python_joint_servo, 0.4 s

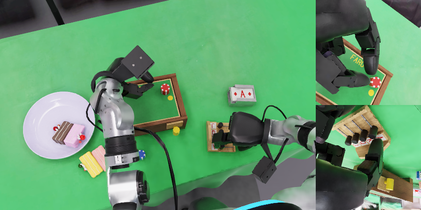R joints -36 -68 86 24 -44 -32 -55, 196 -193 22, 9 18 -98, 38 90 20, 55, tips 12 46 133, 11 112 128, -32 41 64. L joints -51 -8 10 30 58 29 -43, 379 -29 167, -28 -70 -66, -96 24 15, 6, tips 7 -79 119, 7 -92 127, -39 -44 57. Camera 72 59 771, 38 -13 -92, -34 -94 0
right.servo_j([-0.626, -1.190, 1.499, 0.423, -0.765, -0.564, -0.958])
right.gripper.move(0.055)
right.move_thumb(0.012, 0.046, 0.133)
right.move_index(0.011, 0.112, 0.128)
right.move_middle(-0.032, 0.041, 0.064)
left.servo_j([-0.894, -0.133, 0.178, 0.521, 1.012, 0.511, -0.744])
left.gripper.move(0.006)
left.move_thumb(0.007, -0.079, 0.119)
left.move_index(0.007, -0.092, 0.127)
left.move_middle(-0.039, -0.044, 0.057)

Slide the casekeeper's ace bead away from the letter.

right.servo_j([-0.627, -1.173, 1.509, 0.473, -0.789, -0.592, -0.990])
right.gripper.move(0.043)
right.move_thumb(0.012, 0.049, 0.133)
right.move_index(0.011, 0.111, 0.128)
left.gripper.move(0.003)
left.move_thumb(0.007, -0.078, 0.119)
